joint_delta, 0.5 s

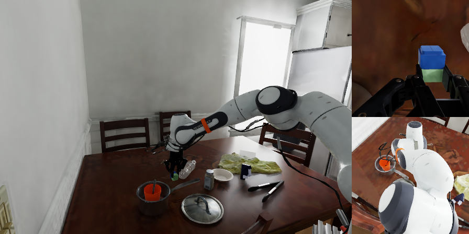R joints -41 60 41 -78 -39 125 -147, 722 -146 64, 4 1 -100, -44 -90 -3, 31. Camera 182 574 601, 59 -78 -22, -79 -61 3

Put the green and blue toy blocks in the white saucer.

R493477507482505473499469
